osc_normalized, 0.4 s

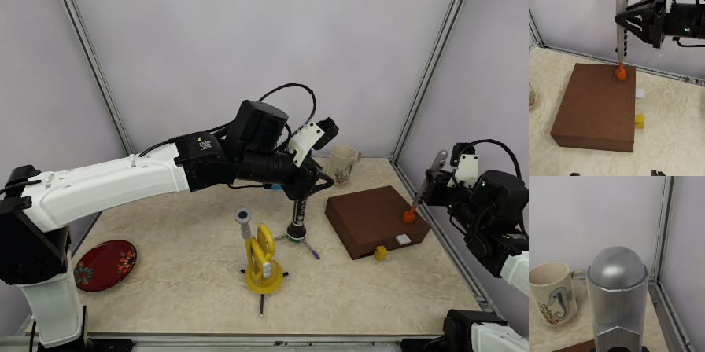R 323 -420 256, 99 -6 -12, -6 -100 0, 21. L 223 -109 332, 32 -85 -42, -94 -35 0, 35. Camera -170 7 659, 77 0 -64, 0 -100 0

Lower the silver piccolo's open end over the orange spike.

[-0.001, -0.009, -0.065, 0.000, 0.000, 0.000, 0.78, 0.000, 0.000, 0.000, 0.000, 0.000, 0.000, 0.24]
